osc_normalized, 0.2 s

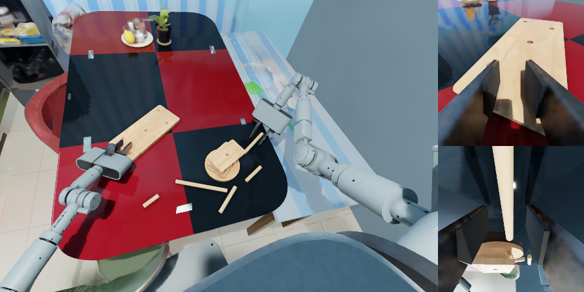R 522 -534 34, -17 40 -90, -92 -39 0, 44. L 709 10 34, 67 -59 -44, -66 -75 -1, 30. Base. Head -29 60. Camera 168 -27 812, 42 -35 -84, -46 -88 14

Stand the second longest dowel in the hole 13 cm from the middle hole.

[-0.001, 0.004, -0.070, 0.001, 0.005, -0.002, 0.01, -0.001, -0.002, 0.000, -0.004, -0.003, 0.000, 0.30, 0.000, 0.000, 0.000, 0.000, 0.000]
